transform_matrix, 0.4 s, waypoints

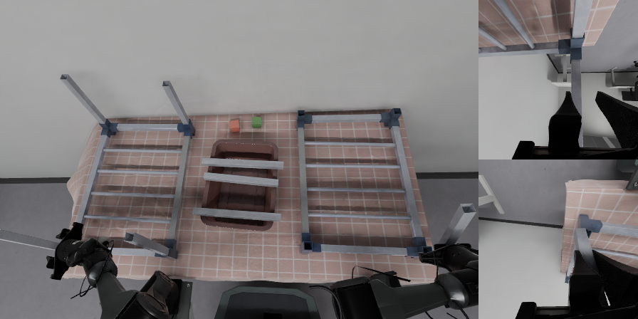R 102 -449 154, 38 -21 -90, 2 97 -22, 20. L 111 583 171, 16 85 -51, -98 18 0, 49. Camera 5 -2 941, 42 9 -90, 0 -100 -9
right matrix: -0.925 0.019 0.379 0.102 -0.068 0.975 -0.213 -0.449 -0.374 -0.223 -0.900 0.154; gripper: 0.020
left matrix: -0.096 -0.983 0.156 0.111 -0.500 0.183 0.847 0.583 -0.861 0.003 -0.509 0.171; gripper: 0.049

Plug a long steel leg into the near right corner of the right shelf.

right matrix: -0.919 0.028 0.393 0.109 -0.070 0.970 -0.234 -0.438 -0.388 -0.243 -0.889 0.142; gripper: 0.000
left matrix: -0.096 -0.983 0.156 0.112 -0.500 0.183 0.847 0.583 -0.861 0.003 -0.509 0.171; gripper: 0.050
